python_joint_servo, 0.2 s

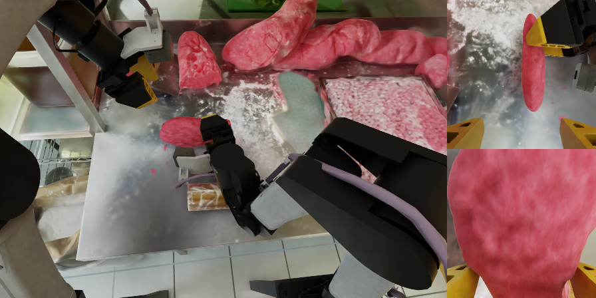R joints 40 111 27 66 26 -86, 362 -21 60, 93 22 -29, 27 12 96, 68. L joints -7 121 119 -87 33 81, 393 91 190, -4 -54 -84, -100 -2 6, 56. Camera 58 5 561, 45 -9 -89, -10 -99 5
right.servo_j([0.697, 1.942, 0.468, 1.149, 0.449, -1.494])
right.gripper.move(0.068)
left.servo_j([-0.124, 2.103, 2.080, -1.522, 0.581, 1.412])
left.gripper.move(0.056)

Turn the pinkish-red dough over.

right.servo_j([0.699, 1.926, 0.463, 1.267, 0.489, -1.491])
right.gripper.move(0.027)
left.servo_j([-0.141, 2.128, 2.082, -1.561, 0.624, 1.403])
